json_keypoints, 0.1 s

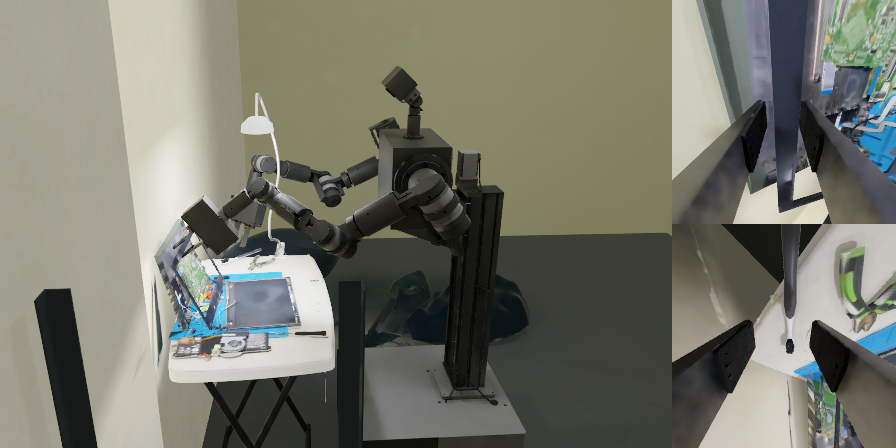R 650 -267 65, 28 25 -93, -67 74 0, 46. L 773 136 205, 79 0 -62, -62 2 -79, 27. Base. Head 0 46. Camera 428 1773 871, -6 -94 -34, -100 7 0
{"right": {"points": [616.3, -296.6, 176.8, 671.8, -290.9, 65.6, 627.6, -242.4, 65.4]}, "left": {"points": [678.3, 136.5, 279.4, 758.2, 136.7, 186.9, 787.3, 136.0, 223.9]}, "base": [0.0, 0.0, 0.000], "head": [0.000, 0.797]}

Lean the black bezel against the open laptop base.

{"right": {"points": [616.4, -296.8, 176.8, 672.0, -291.0, 65.7, 627.5, -242.5, 65.4]}, "left": {"points": [676.7, 135.0, 283.7, 755.0, 134.6, 189.0, 787.7, 133.9, 230.9]}, "head": [0.000, 0.796]}
